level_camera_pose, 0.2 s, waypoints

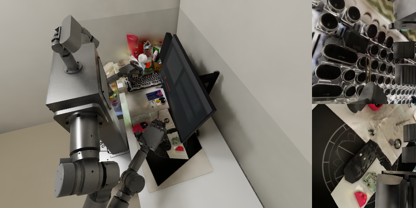R -18 833 363, -1 96 28, -86 14 -50, 60, tips -61 -57 143, -75 -126 141, -50 -143 139, -6 -90 63. L -143 908 888, 44 87 -24, 48 -1 88, 25, tips -57 91 120, -58 120 116, -34 142 123, -11 105 32. Camera 973, 0 82 57, 100 0 0
R496708341499596528414514450060t500500500i500500500m500500500r500500500 L464727472544587476548499588025t500500500i500500500m500500500r500500500

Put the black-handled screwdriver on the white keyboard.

R496708341499596529414514450062r500500501 L465726472544587475550500587036t500498502i499503502m498504501
